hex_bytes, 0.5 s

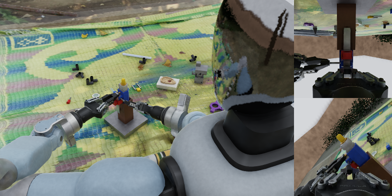R -76 714 783, -81 18 56, 49 73 48, 13. L -126 702 811, 70 -1 71, -71 -1 70, 16. Camera 883, 0 66 75, 100 0 0

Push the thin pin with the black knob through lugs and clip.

82780288A800800800FFF800800800800800800FFF
